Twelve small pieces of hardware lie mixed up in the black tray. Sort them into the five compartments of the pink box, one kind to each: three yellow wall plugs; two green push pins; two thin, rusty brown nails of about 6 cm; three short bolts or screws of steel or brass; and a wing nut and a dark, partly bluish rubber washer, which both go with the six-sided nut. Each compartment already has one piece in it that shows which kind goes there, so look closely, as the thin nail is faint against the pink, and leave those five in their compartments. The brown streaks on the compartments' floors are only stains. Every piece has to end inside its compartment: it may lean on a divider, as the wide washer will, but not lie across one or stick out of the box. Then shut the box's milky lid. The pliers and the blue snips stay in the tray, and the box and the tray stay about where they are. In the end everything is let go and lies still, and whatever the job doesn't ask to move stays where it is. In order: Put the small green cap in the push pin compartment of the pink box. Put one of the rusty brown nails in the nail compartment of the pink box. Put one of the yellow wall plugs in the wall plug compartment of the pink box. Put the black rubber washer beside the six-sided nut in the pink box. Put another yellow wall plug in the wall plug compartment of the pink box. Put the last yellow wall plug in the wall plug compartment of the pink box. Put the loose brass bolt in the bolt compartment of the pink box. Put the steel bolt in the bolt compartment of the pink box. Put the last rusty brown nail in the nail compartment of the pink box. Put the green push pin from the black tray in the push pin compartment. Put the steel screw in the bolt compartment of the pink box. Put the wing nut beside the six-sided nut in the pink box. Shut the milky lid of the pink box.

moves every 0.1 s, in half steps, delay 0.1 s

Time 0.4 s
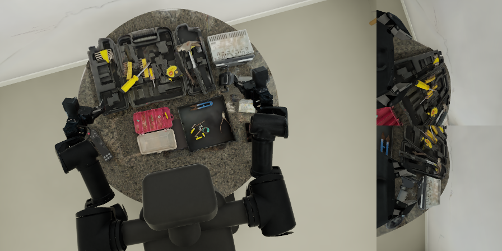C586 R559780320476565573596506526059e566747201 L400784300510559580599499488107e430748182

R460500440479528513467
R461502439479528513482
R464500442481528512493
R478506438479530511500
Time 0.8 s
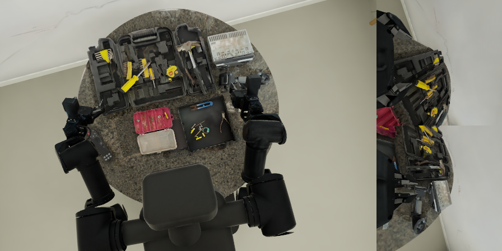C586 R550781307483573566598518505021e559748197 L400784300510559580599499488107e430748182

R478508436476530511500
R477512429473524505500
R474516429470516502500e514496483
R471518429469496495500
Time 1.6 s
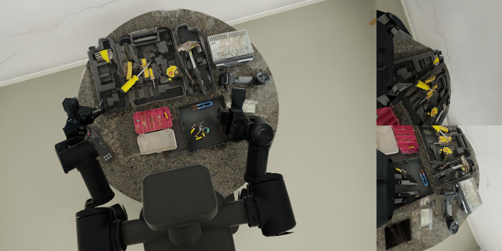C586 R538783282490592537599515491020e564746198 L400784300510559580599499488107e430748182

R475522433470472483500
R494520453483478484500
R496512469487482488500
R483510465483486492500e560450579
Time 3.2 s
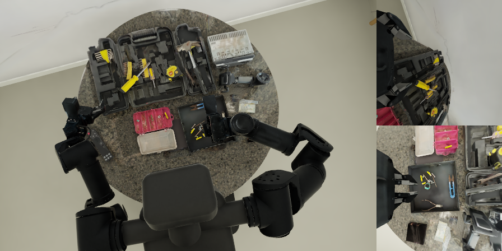C586 R526791261500600499598500518020e602726232 L400784300510559580599499488107e430748182

hold
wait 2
R500524497500504500500
R498546493500510500500
R498536487497508500500
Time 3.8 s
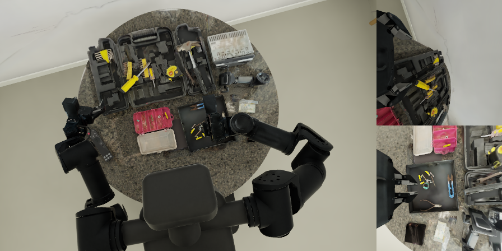C586 R526795262500600501599500514020e602726233 L400784300510559580599499488107e430748182

R497530486497506500500e504494507
R497530492500506500500e505490513
R504530496501504499500
R500524497
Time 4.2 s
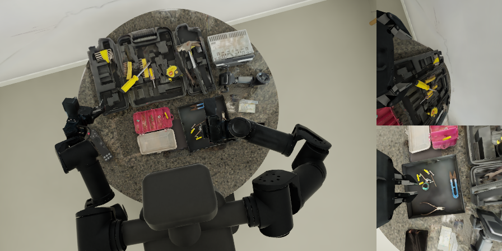C586 R526800260500600500599500511020e601726232 L400784300510559580599499488107e430748182

R500520494500504500500
R498516493
R498516493499504499500e500496508
R497516494e500494511
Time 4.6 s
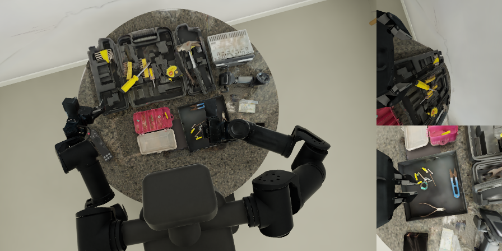C586 R526804260500600500600500508020e601727232 L400784300510559580599499488107e430748182

R499514499500502500500
R501510501
R501506499
hold
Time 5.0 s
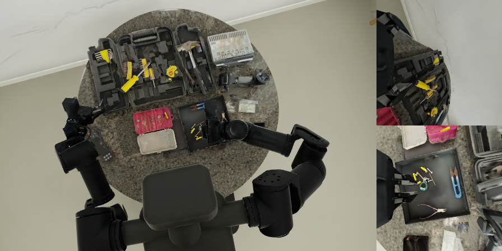C586 R526806259500600500600500506020e601727233 L400784300510559580599499488107e430748182

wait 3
R497512509
R496522519
R498530517
R499536510
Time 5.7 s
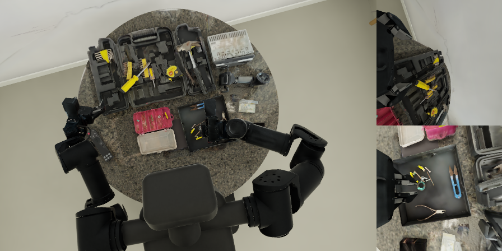C586 R525810261500600499600500506020e599727234 L400784300510559580599499488107e430748182

R499530501
R499522499
R497512500
R500508500
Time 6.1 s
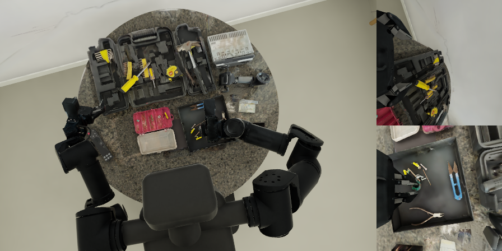C586 R525815262500600500600500506020e597729234 L400784300510559580599499488107e430748182

R499502501500500500480
R500500500500500500480e502494510
R497500500500500500490e503492511
R500498500500498500493
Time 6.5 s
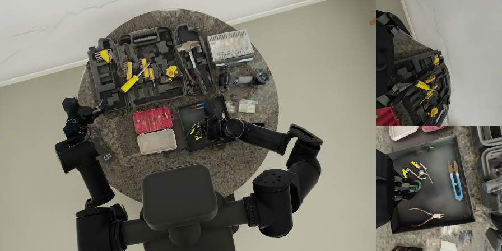C586 R525816262500600499600500506007e597729235 L400784300510559580599499488107e430748182

R493478502500498500493
R487458502500500500493
R458444504
R435440505
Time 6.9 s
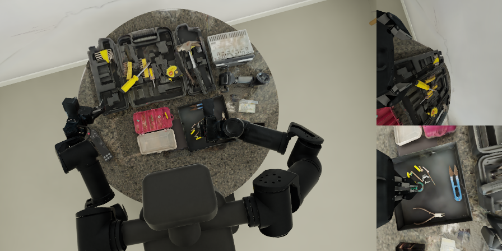C586 R524811261501600499600499506007e597729236 L400784300510559580599499488107e430748182

R419448504
R427460505
R436470503e464504535
R459482500e480492536
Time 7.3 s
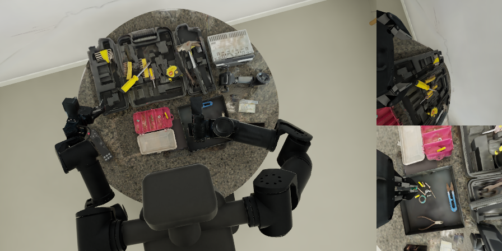C586 R510802262500600499600500505007e590732239 L400784300510559580599499488107e430748182

R472484504
R472484504
R469484501
R477488501e487486532
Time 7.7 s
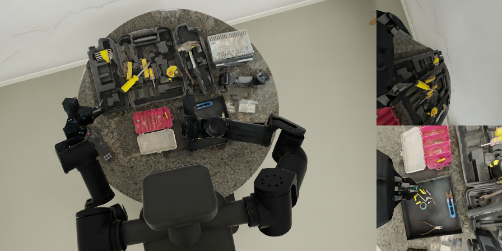C586 R504799262500600499600500506007e585731243 L400784300510559580599499488107e430748182

R482492499e491480536
R487492505
R486492503
R486492500
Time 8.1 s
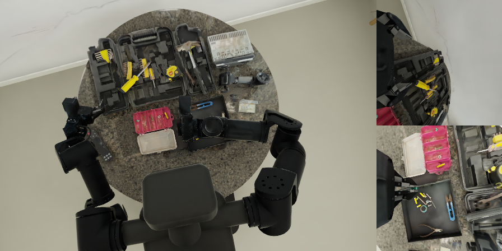C586 R500797262500600499600500506007e583730248 L400784300510559580599499488107e430748182

R486492500e491480533
R492496500e495474537
R499496507
R502498504
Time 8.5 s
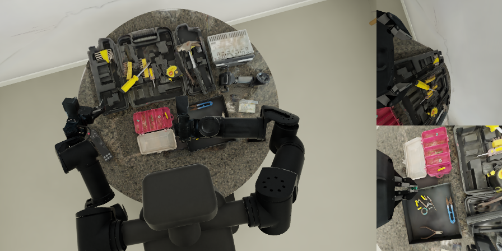C586 R497796262500600499600500506007e581728252 L400784300510559580599499488107e430748182

hold
hold
hold
hold
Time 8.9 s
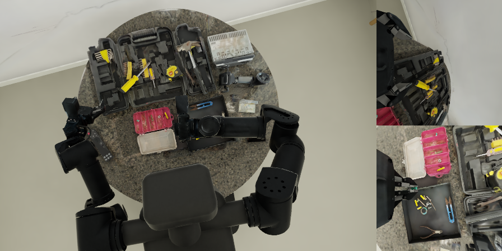C586 R497796262500600499600500506007e581727252 L400784300510559580599499488107e430748182

hold
hold
R476502502500498503493
R452502504500496506493
R432500505500494508493
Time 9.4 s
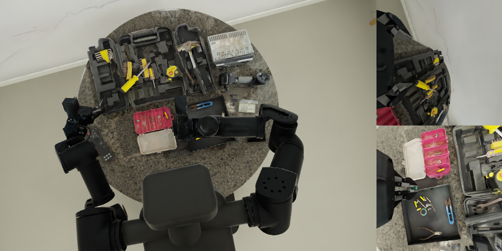C586 R495796262499600499600501507007e579727253 L400784300510559580599499488107e430748182

R427500505499494510493e446494531
R437500506499496507493e453486533
R438498513503494506493
R430500511500494508493
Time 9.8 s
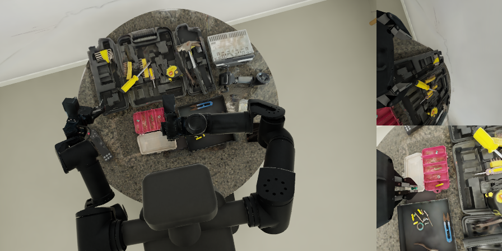C586 R482797263493600498599507510007e569727257 L400784300510559580599499488107e430748182

R435500505500494508493
R437502506500496508493
R429502508499494507493e441486519
R434502506499494507493e443484520
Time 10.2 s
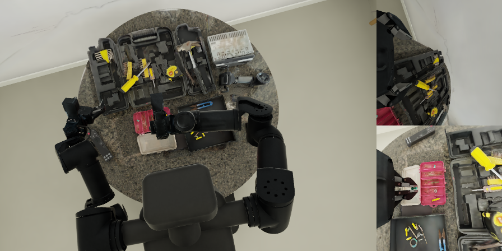C586 R468797264487599497598514513007e559727260 L400784300510559580599499488107e430748182

R435504510502494507493
R438508508500494506493
R444508505500496506493
R463504504
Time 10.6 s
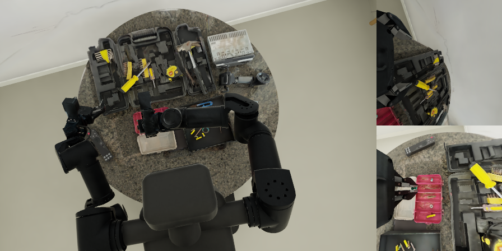C586 R455798266482598496597519517007e549725262 L400784300510559580599499488107e430748182

R476512502
R477518501500498503493
R480520501
R484516502
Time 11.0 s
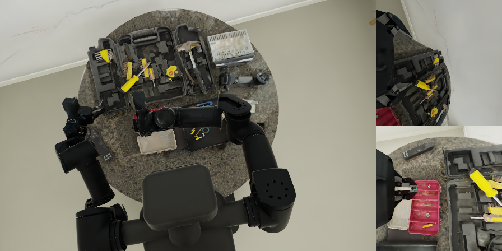C586 R450801266479598496596521518007e543725261 L400784300510559580599499488107e430748182

R486514500
R489512500
R489510500
R489510500
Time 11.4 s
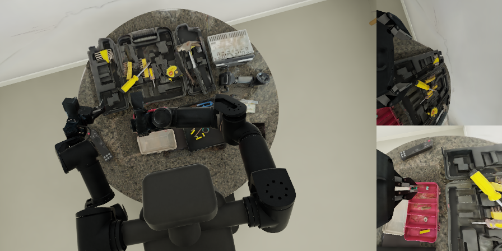C586 R447803267479598496596521518007e539725260 L400784300510559580599499488107e430748182

R489510500
R494506500
hold
hold
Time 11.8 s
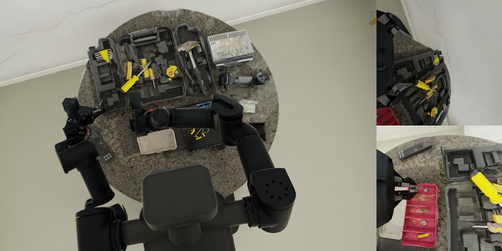C586 R446805267479598496596521518007e537724260 L400784300510559580599499488107e430748182

hold
R500500500500500500514
R500500500500500500506
hold
hold
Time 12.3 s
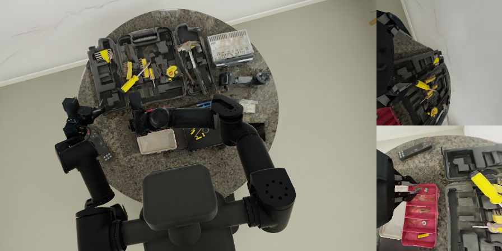C586 R446805267479598496596521518014e538725260 L400784300510559580599499488107e430748182

R518484498
R534466496500504497500
R554470496498516496500
R566480491498526496500
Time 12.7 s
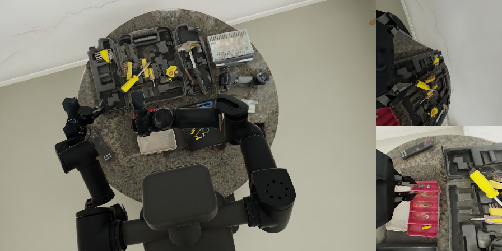C586 R450801266481598497597519515013e543725260 L400784300510559580599499488107e430748182

R559492490496522496500
R558494485496520496500
R566494491497526494500
R558500488498522496500
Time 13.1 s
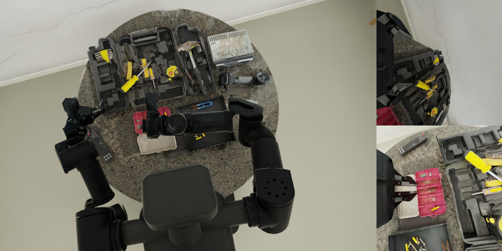C586 R462798265484599499599516498013e555728259 L400784300510559580599499488107e430748182

R558502488497522494500e551500493
R568502487497526494500e556498493
R562504492500520494500
R560506488497520494500
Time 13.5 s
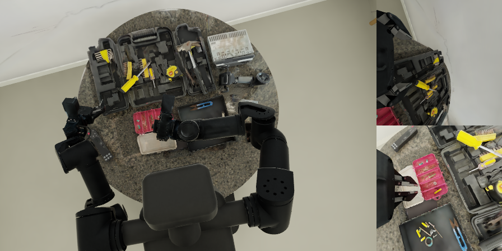C586 R475798264488599501597512481013e566729256 L400784300510559580599499488107e430748182

R568508487496526493500
R559508490497522494500
R559510487497522494500e541492492
R566510488497526494500e545488493
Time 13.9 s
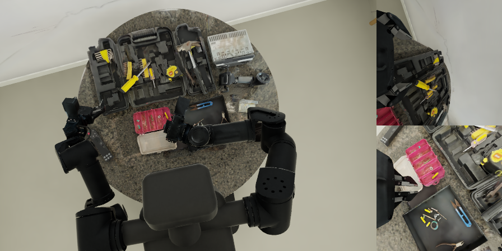C586 R486799262492600501594508466013e574730252 L400784300510559580599499488107e430748182

R559510493498520493500
R558512491498520496500
R559514487497522494500
R558516488497522494500
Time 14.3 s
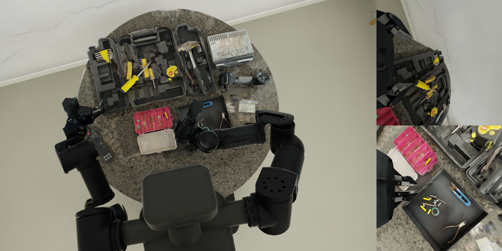C586 R498801261496600501587504451013e582728251 L400784300510559580599499488107e430748182

R531508493498512496500e516488504
R525508494499510499500e513486510
R525506499501508499500
R530510498500508497500
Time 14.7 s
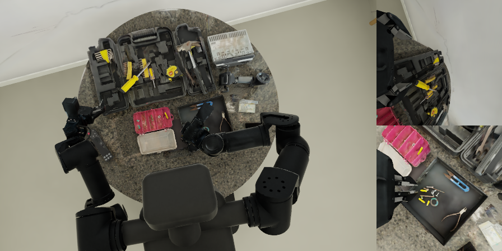C586 R506804260498600501581502442013e586727249 L400784300510559580599499488107e430748182

R523508496499506499500
R520508494499506499500
R515506495e506490508
R514506497499504499500e505488513
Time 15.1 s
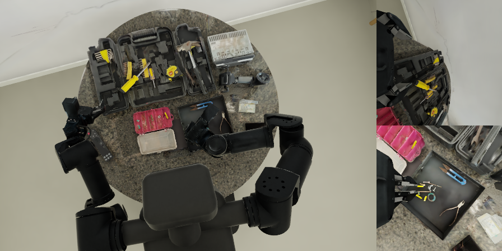C586 R509805259499600500579501439013e588726248 L400784300510559580599499488107e430748182

R516502501501504499500
R516504501501506499500
R510504495
R504502496
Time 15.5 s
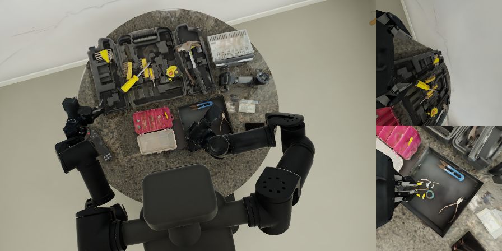C586 R512806259500600500577500437013e589725249 L400784300510559580599499488107e430748182

Re500492508
Re500492508
hold
hold
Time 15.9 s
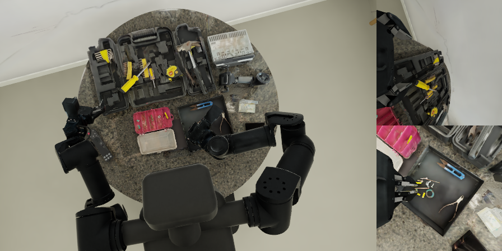C586 R512806259500600500577500436013e589724250 L400784300510559580599499488107e430748182

hold
hold
R504514507
R509526514
